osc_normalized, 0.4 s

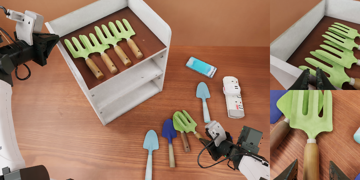R 243 -240 37, 54 46 -70, 64 -77 0, 36. L 420 283 414, 80 -46 -39, -51 -86 -1, 7. Camera 4 7 861, 48 5 -87, 4 -100 -3

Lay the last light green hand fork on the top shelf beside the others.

[0.001, 0.002, -0.094, 0.000, 0.000, 0.000, 0.22, 0.000, 0.000, 0.000, 0.000, 0.000, 0.000, 0.87]
